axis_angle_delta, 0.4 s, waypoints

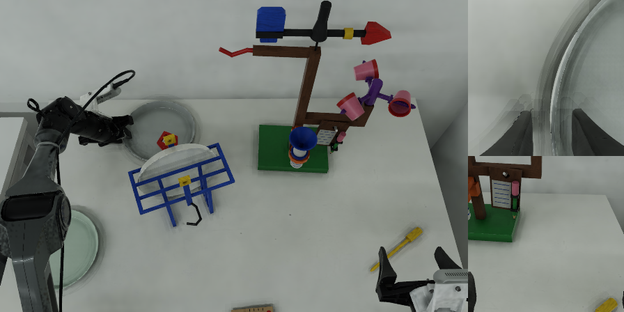R 190 -295 213, 94 -2 -34, -1 -100 2, 88. L 557 284 24, 33 -34 -88, 15 -90 40, 22. Camera -12 5 912, 50 0 -87, 0 -100 0

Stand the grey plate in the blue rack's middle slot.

right position: 0.0 0.0 0.0; rotation: 0.81 0.59 -0.08 0.1; gripper: 8.8
left position: 0.1 -0.2 -0.2; rotation: 0.29 0.96 -0.01 0.2; gripper: 2.1
